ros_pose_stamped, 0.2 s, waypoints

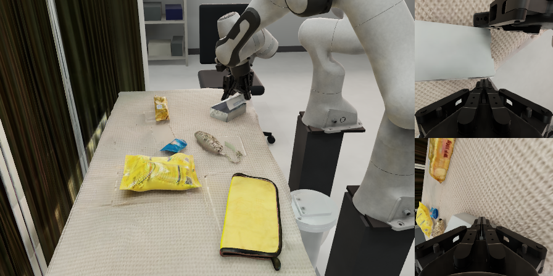R 361 -418 41, 45 50 -74, -47 -56 -68, 1. L 280 -338 84, -29 -11 -95, -60 -76 27, 1. Camera 507 967 641, -4 -87 -50, -100 5 0
right_pose: {position: {x: 0.3608, y: -0.4178, z: 0.0405}, orientation: {x: -0.874, y: 0.322, z: -0.134, w: 0.338}}
right_gripper: {position: 0.0015}
left_pose: {position: {x: 0.2804, y: -0.3384, z: 0.0840}, orientation: {x: 0.930, y: -0.334, z: -0.117, w: 0.103}}
left_gripper: {position: 0.0015}

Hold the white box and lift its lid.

right_pose: {position: {x: 0.3566, y: -0.4019, z: 0.0373}, orientation: {x: -0.871, y: 0.319, z: -0.128, w: 0.350}}
right_gripper: {position: 0.0001}
left_pose: {position: {x: 0.2962, y: -0.3430, z: 0.1208}, orientation: {x: 0.931, y: -0.333, z: -0.072, w: 0.131}}
left_gripper: {position: 0.0003}
